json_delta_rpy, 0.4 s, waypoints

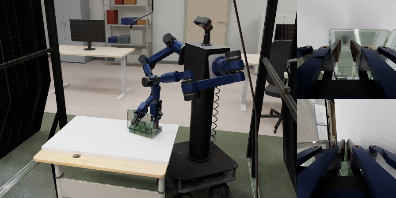R 455 -78 39, 72 61 -34, -22 -27 -94, 5. L 339 62 50, 0 0 -100, 80 61 0, 22. Camera 980 1676 882, -32 -88 -34, -94 34 0

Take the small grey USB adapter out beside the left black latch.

{"right": {"position": {"x": -2.5, "y": 0.8, "z": -1.2}, "rotation": {"roll": 0.1, "pitch": 0.4, "yaw": 0.2}, "grip": 0.00}, "left": {"position": {"x": -6.1, "y": 1.9, "z": -31.6}, "rotation": {"roll": 0.1, "pitch": 0.4, "yaw": -0.6}, "grip": 0.30}}
